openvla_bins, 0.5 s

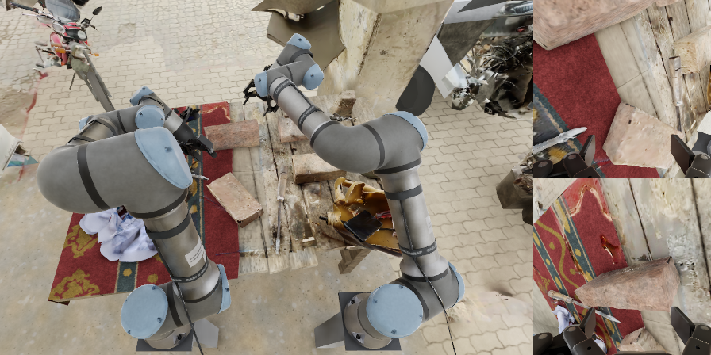R -53 -270 1151, -55 61 57, 84 44 33, 87. L -217 -72 1072, 57 58 58, 75 -7 -66, 88. Camera 990, 1 -54 -84

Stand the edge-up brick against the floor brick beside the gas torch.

128 128 128 128 128 128 254 133 152 120 138 146 143 255
